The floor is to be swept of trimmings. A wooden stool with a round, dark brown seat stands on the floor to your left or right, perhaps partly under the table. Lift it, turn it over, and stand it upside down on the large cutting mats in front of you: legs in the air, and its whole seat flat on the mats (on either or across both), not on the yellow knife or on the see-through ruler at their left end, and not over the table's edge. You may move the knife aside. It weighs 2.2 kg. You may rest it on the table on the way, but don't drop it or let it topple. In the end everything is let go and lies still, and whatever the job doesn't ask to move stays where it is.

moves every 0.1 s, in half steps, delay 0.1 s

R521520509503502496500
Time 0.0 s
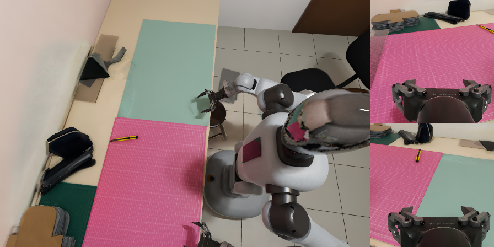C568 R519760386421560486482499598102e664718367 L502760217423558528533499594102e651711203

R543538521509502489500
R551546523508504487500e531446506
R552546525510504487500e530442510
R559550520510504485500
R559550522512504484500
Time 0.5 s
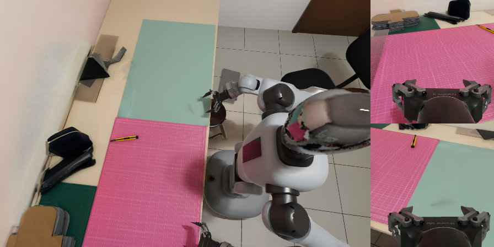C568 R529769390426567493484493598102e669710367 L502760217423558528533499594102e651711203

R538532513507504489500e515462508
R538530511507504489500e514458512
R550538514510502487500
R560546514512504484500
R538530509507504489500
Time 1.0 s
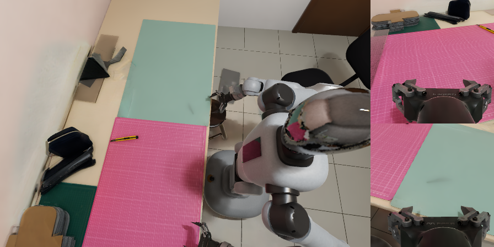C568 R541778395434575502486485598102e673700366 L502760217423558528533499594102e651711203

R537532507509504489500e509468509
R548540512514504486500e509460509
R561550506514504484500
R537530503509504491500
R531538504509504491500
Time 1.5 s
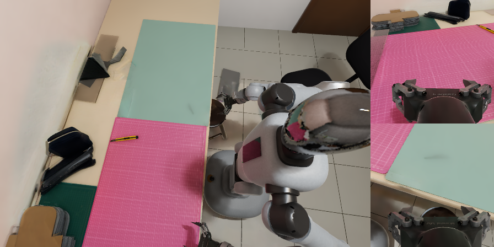C568 R551787398443581513488476596102e675693366 L502760217423558528533499594102e651711203

R536554509513502490500e498496514
R541566507515504488500e498500514
R529544502509502491500
R520546497507500493500
R519558506513500492500
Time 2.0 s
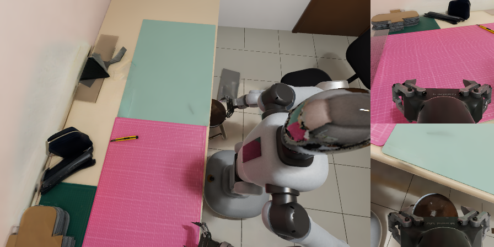C568 R559799400449583523488467594102e675694366 L502760217423558528533499594102e651711203

R525574503515502492500
R514548500509502495500
R516550496507500495500e491524505
R515560504516498496500e486534504
R520578499517498494500
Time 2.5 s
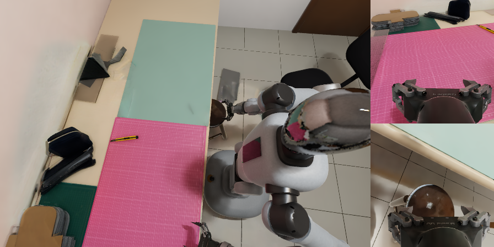C568 R563812402453582533487456589102e673700366 L502760217423558528533499594102e651711203

R512550496509500495500
R510550497509500495500
R510562503516500496500
R518580496517500494500
R511552494510500497500
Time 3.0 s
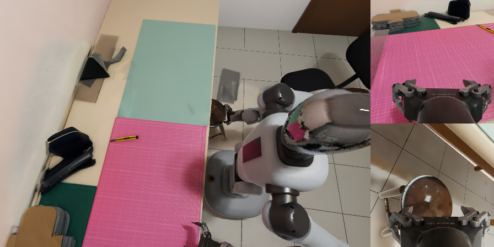C568 R566826402456579544484445582102e669710364 L502760217423558528533499594102e651711203

R509552493512500496500
R508562499520498495500e473546495
R513580488519498491500e465556493
R509552495511498494500
R509552495511498494500
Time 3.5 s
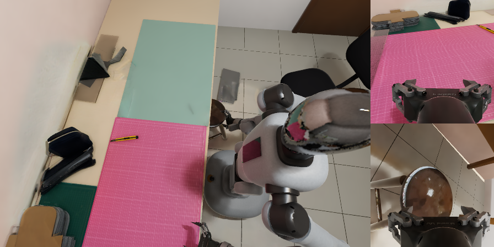C568 R568840401459573554481435573102e663721361 L502760217423558528533499594102e651711203

R510558499517498494500
R511568491517500492500
R511554492513500492500
R507542493511500494500e470532502
R505534495511500494500e471528508
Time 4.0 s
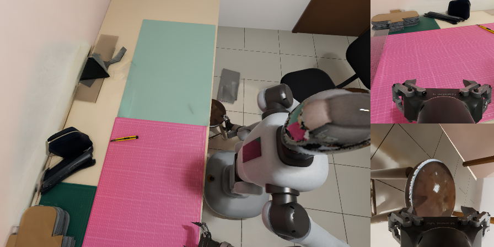C568 R570853401462567563477427564102e656731355 L502760217423558528533499594102e651711203

R501530494509498495500
R501526496507498495500
R503522494505498495500
R501516494506500497500
R501514496
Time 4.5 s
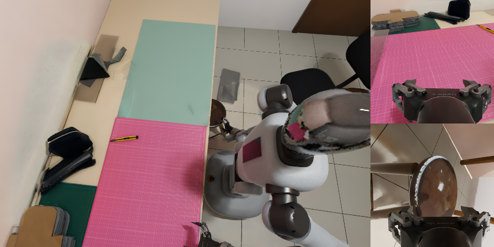C568 R570859400464564568474423558102e651737355 L502760217423558528533499594102e651711203

R501514496504500497500e483512512
R502512498506500497500e484512518
R497512496506498497500
R500510498
R500504500
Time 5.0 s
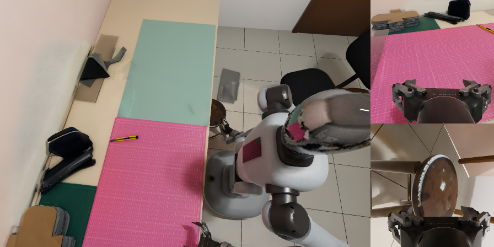C568 R571861399465562570473421555102e647740356 L502760217423558528533499594102e651711203

hold
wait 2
R493526505504500501500
R485552512509502505500
R484568520511504505500
R486570528510506503500
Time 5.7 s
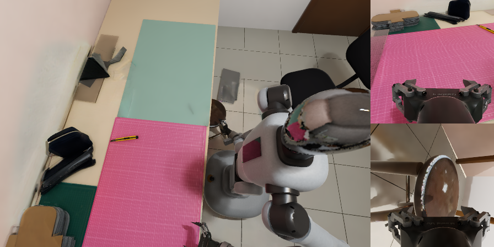C568 R568868401463558573475418552102e640744354 L502760217423558528533499594102e651711203

R494544519506504499500e439532510
R493532525e455520526
R483532539
R478532551
R482528547
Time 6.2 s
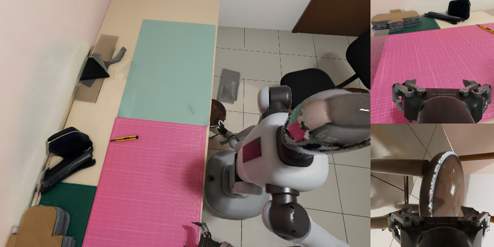C568 R564878408464555576477417550102e625752356 L502760217423558528533499594102e651711203

R489522540502500500487
R491514536502500500487
R491502536500500500487e484502530
R487492538500502500494e497496537
R477482541502498500494
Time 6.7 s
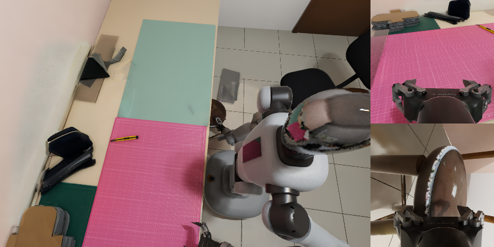C568 R562882416465555576477417550089e618754360 L502760217423558528533499594102e651711203

R470474548502498502495
R466468565504500503491
R469470571504500501492
R467472573504500501489
R465470575504500501492
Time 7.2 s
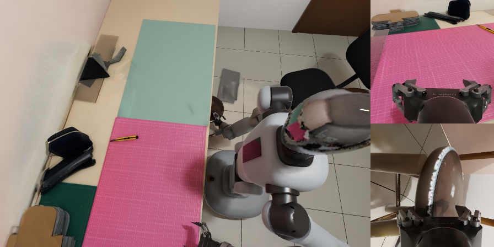C568 R556878427465555575476417550080e618753368 L502760217423558528533499594102e651711203

R464472575502500502489
R463474573503500504492
R467478569503502504490
R471482558502502502493
R479486543502500502495
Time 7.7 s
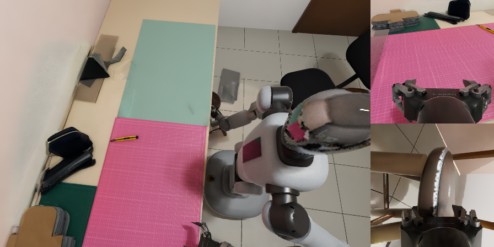C568 R549874442465555576477416549067e615751375 L502760217423558528533499594102e651711203

R483488537502500502495
R484492532502500500495
R486492532
R489492526
R491494521
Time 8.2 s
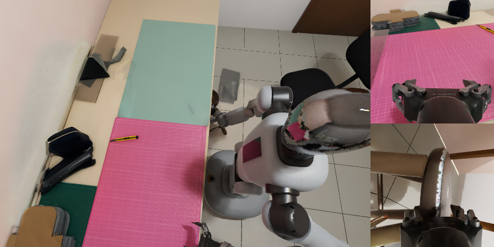C568 R546873449465554576477416549061e612751378 L502760217423558528533499594102e651711203

R492494517
R492494519
R492492519
R492494519
R492494517
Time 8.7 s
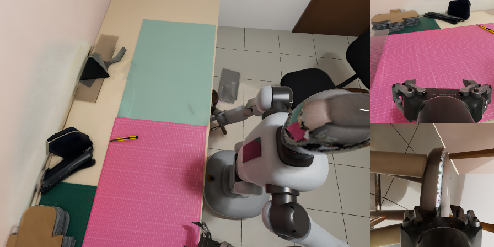C568 R544872451465554576477416549061e611751379 L502760217423558528533499594102e651711203

R494494513502500502460
R497496508502500502460
R497494508502500502460
R497496504500500500460
R496496503500500500460
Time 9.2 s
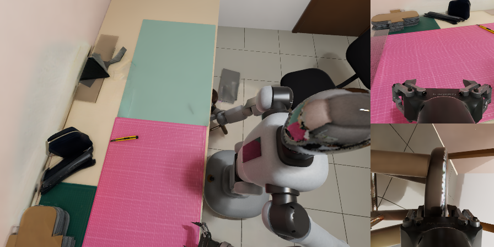C568 R544872453465554577477416548046e610751380 L502760217423558528533499594102e651711203

R496496503500500502460
R498496502
hold
hold
hold
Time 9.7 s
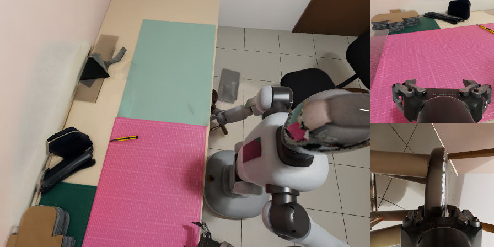C568 R544872453464554577477416549045e610751380 L502760217423558528533499594102e651711203

R498494502
R500492502
R500488502
R501488504500500500460
R499488504500500500460
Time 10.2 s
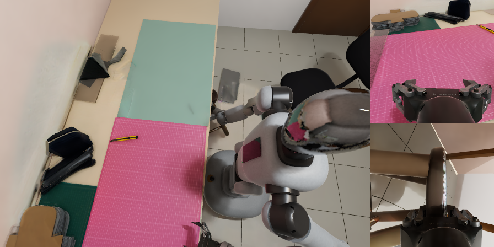C568 R544870453464554577478416549040e612750380 L502760217423558528533499594102e651711203

R498488502500500500462
R511482505500500500464
R523474507502500500466
R537464519504502501466
R540454531504502501466
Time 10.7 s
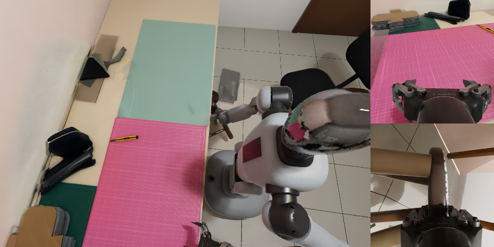C568 R548869451466556575477417551035e618748382 L502760217423558528533499594102e651711203

R544448547506502503490
R546448557508502503490
R526460545506502503490
R528464545506502503490
R533462548504502503490
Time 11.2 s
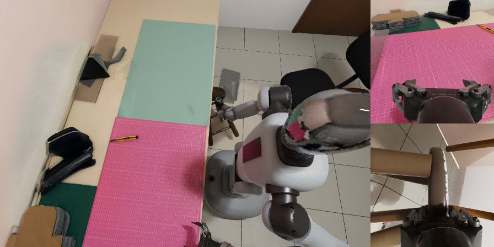C568 R561863457468556576478417551035e629742385 L502760217423558528533499594102e651711203

R542460557506504503490
R551458566508506501490
R553458566508506501490
R547460562506504501490
R547460562506504503490
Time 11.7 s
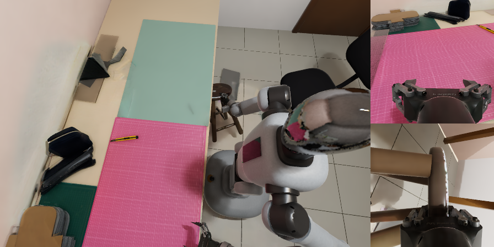C568 R574859465471556578480417552035e635736388 L502760217423558528533499594102e651711203

R549460564506504503490
R549460564506504501490
R553460568506506499490
R555458567506506501490e521478507
R553458566506504501490e519480506
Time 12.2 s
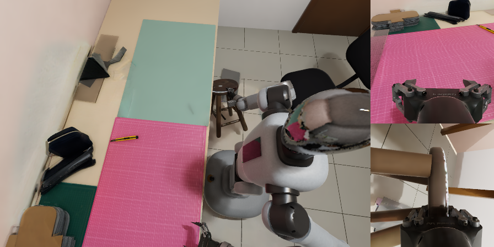C568 R588854475474556579483417554035e640731391 L502760217423558528533499594102e651711203

R551454566508506501490
R551450566506506499490
R547446566506506501490
R542422575508506501490
R537402582506508501490
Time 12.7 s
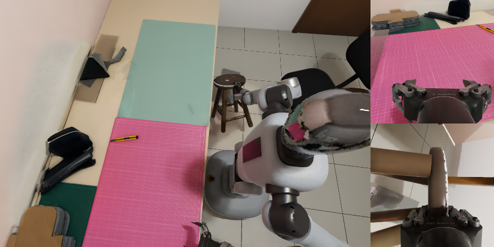C568 R602847485479556580486417555035e646724393 L502760217423558528533499594102e651711203

R525380585508508501490
R515368585508508501490
R502364578508506501490
R495366571506506501490
R495366569506506503490
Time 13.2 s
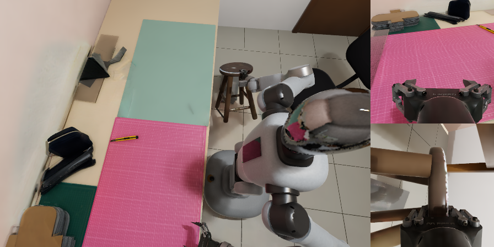C568 R609823500486556582490417555035e654706400 L502760217423558528533499594102e651711203

R499364569506506501490
R499362567508504501490
R498360565508502501490e519428504
R491358554508498501490
R488356544508492501490
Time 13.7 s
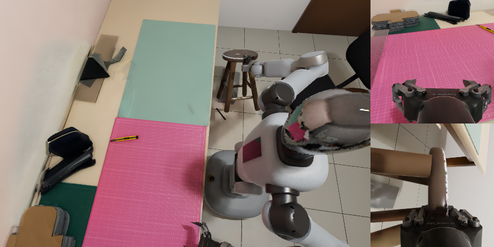C568 R611795511490557582492418556035e660686402 L502760217423558528533499594102e651711203

R483354524508484501490
R481356511508480501490
R478356501508476501490e541438442
R475356495506474501490e543454430
R477352495509474505490
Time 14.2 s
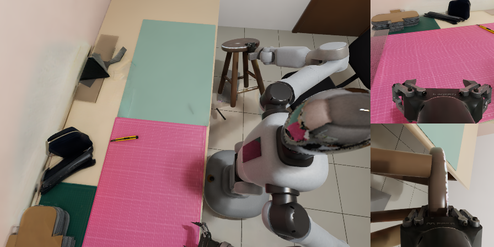C568 R605767510476557578483418555035e666668395 L502760217423558528533499594102e651711203

R475350495510472503490
R475350495510472503490e528470436
R477352493508472501490e530492434
R481350492509476505490
R475346491511474505490
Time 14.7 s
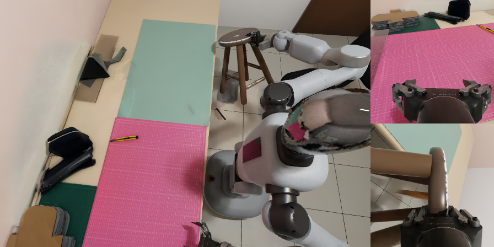C568 R598739503456558568469418549035e673659380 L502760217423558528533499594102e651711203

R470348484511474505490e516500455
R470358474508476503490e518520455
R471362463509478507490
R464360458509478507490
R459368449507478505490e510514468
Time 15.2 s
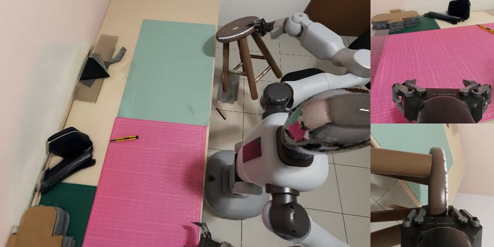C568 R590712492440557556459418540035e676657371 L502760217423558528533499594102e651711203

R460378443506478503490e513532474
R462376440507480507490
R456368441509478511490
R455374437509478507490e505514489
R463384436507480505490e504526499
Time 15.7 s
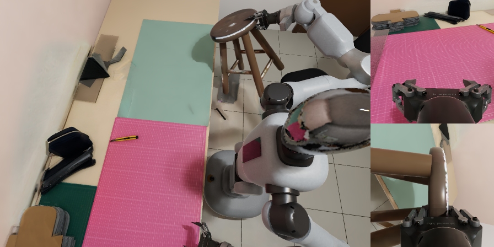C568 R579689474429557542452418530035e677656366 L502760217423558528533499594102e651711203

R464390442507482507490
R459388447507482509490
R470406456505486507490e498518518
R484426468504490503490e500538528
R491444489505494507490
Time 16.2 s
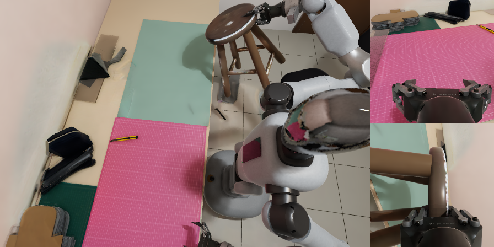C568 R571673459424558530447418522035e677658367 L502760217423558528533499594102e651711203

R490450499506498511490
R499464506505502509490
R503470508503502508490
R503468506503502508490
R501468506503502508490
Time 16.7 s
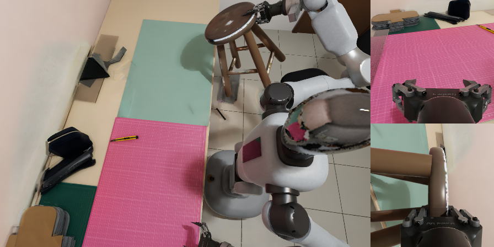C568 R570670458423557529447418520035e677661370 L502760217423558528533499594102e651711203

R501476504503502506490
R501486504
R502492502
R500494500
hold
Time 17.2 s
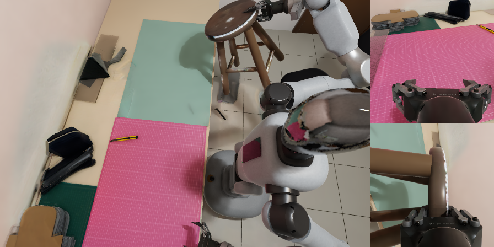C568 R570666459422554530449416520035e677661370 L502760217423558528533499594102e651711203

hold
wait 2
R482494500500494500490
R464490499500490500490
R439484498500484500490e478528578
R429480497500480500490e468540595
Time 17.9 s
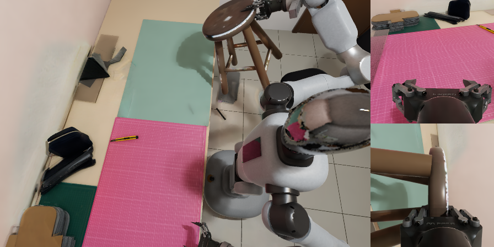C568 R566665459421554527449416518035e675661374 L502760217423558528533499594102e651711203

R447482499502486502490
R449480497502486502490
R443486495500482500490e462526576
R426486490500478498490e448532596
R423482480500476500490
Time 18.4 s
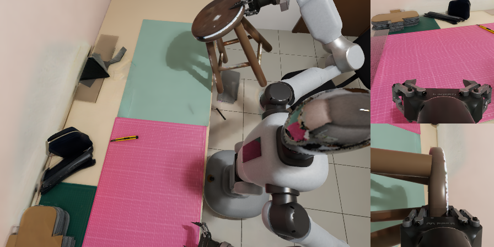C568 R551661457418554515446416510035e668666392 L502760217423558528533499594102e651711203

R430480475502476502490
R445492477500478500490e453518561
R447500469500478498490e448526561
R442498461500474498490
R444492459502476500490
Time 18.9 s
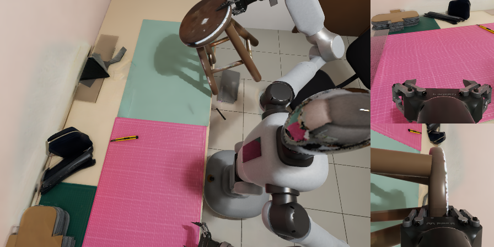C568 R536658451416555498445416499035e656670409 L502760217423558528533499594102e651711203

R448498454500476500490e449518545
R451506452502474498490e445526545
R447508446500472500490
R444508443500472500490
R446512443500474500490e444518538
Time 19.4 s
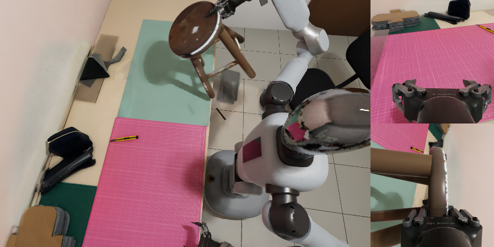C568 R523658439418555481447416487035e644673419 L502760217423558528533499594102e651711203

R458514457500482498490e452522531
R461518463500484498490
R459520463502486498490
R451528462502488498490
R450528460500490500490
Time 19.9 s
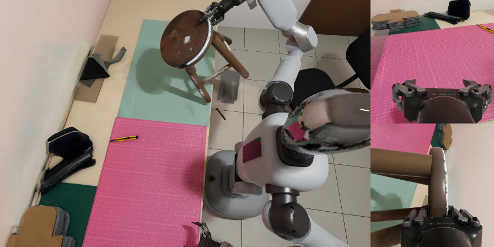C568 R512661430422555469449416480035e635675425 L502760217423558528533499594102e651711203

R453534464500492498490e474510514
R454540470502494498490e474510514
R445530467505496493490
R437516462507496489490
R432512457508496485490
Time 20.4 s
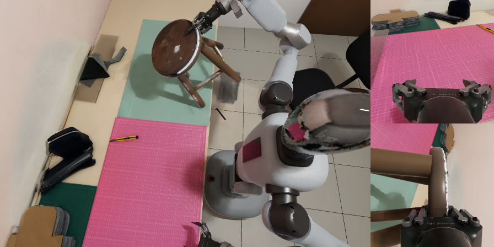C568 R500668423425557467447418478035e628675428 L502760217423558528533499594102e651711203

R432514460508496485490
R452512474507498489490
R452514474509498489490
R446518475510498485490
R435524468510498483490
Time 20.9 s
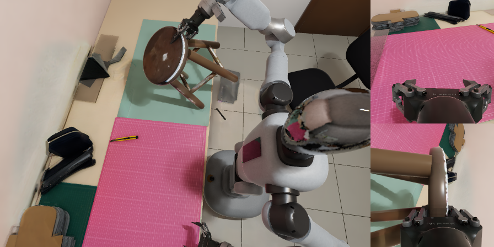C568 R485672416432567470438426473035e609673434 L502760217423558528533499594102e651711203

R435524462508498485490
R437526466510498485490
R439530468510498483490
R463524481508498487490e449474497
R463526483508498487490e455468496
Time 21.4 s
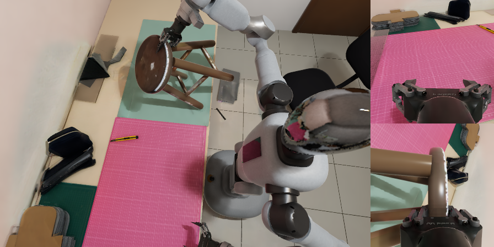C568 R470677408442577473430436469035e586670435 L502760217423558528533499594102e651711203

R453532482510500485490
R442542473512498482490
R465532482508498487490
R466534484508500487490
R455542484508500485490e449462482
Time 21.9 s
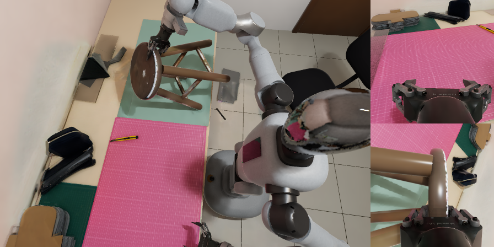C568 R459683403449583476425444466035e573664433 L502760217423558528533499594102e651711203

R446552475512498482490e436456476
R470538490510500487490
R471540492511500489490
R462548489510500487490
R451560480510500485490e439460468
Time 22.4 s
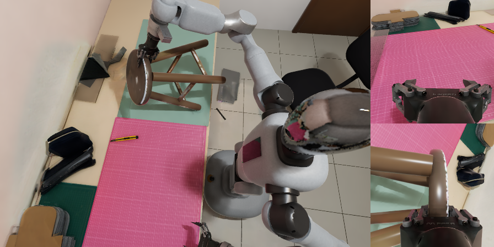C568 R447690398456587479420451465036e562658429 L502760217423558528533499594102e651711203

R472546490508500487490e465458476
R479546495510500487463
R469552496512500486462
R458566487512498484463
R477550495511498489490e462474469
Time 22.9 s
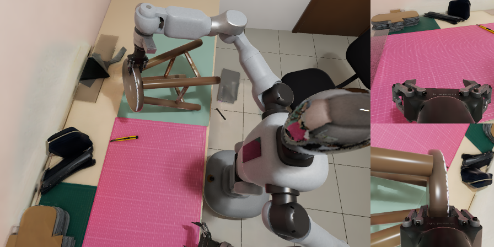C568 R436699392462591482417458463039e549652422 L502760217423558528533499594102e651711203

R479552497509500489490e466470468
R476558499512500486460
R465568496512500484460
R482552502510500487460
R484554504511500489490e461490461
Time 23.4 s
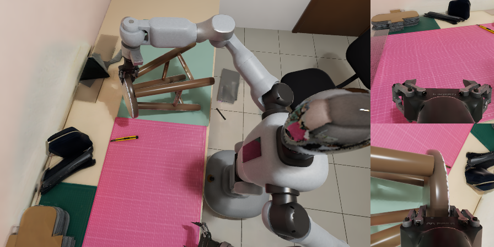C568 R426709387468593484415464461042e537650412 L502760217423558528533499594102e651711203

R478562501510500487490e453492452
R478564503512500486490
R480566503510500487490
R478570503510500487490
R482566504510502487490
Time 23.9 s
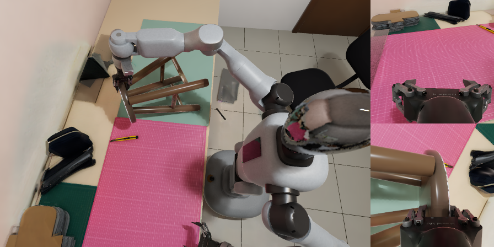C568 R417721383473595486413470460045e526651401 L502760217423558528533499594102e651711203

R491558509511502489490e461512447
R496550513511500489490e467510452
R496548517513500488490
R496548517513500488490
R498548516511502489490
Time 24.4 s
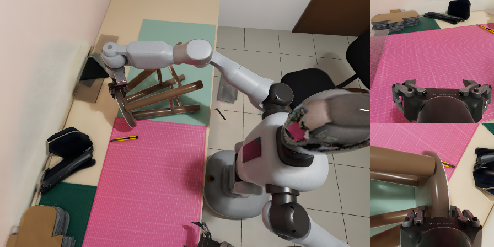C568 R411731379478597488412475460047e517656389 L502760217423558528533499594102e651711203

R507532519509502491535
R513518522509500493535
R517514522509500493532
R521516519509498493515
R520518516509498493500
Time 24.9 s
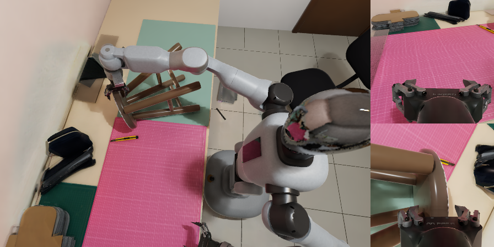C568 R408734379478597488411475461080e514659384 L502760217423558528533499594102e651711203

R520518517509498491500
R516512512507500493500
R507508507
R517474508502498500521
R526438515500500502521
